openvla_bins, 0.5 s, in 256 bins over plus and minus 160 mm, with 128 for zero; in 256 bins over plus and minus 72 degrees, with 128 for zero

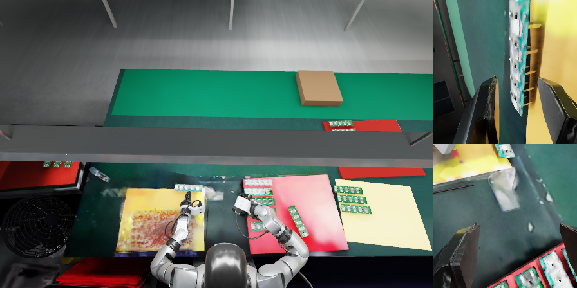R 98 275 1009, -61 -7 79, 39 -89 23, 70. L -142 271 1118, 6 -53 85, -4 85 53, 34. Camera 1172, 1 -48 -88

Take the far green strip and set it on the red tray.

128 128 128 128 128 128 225 123 115 158 126 128 129 116
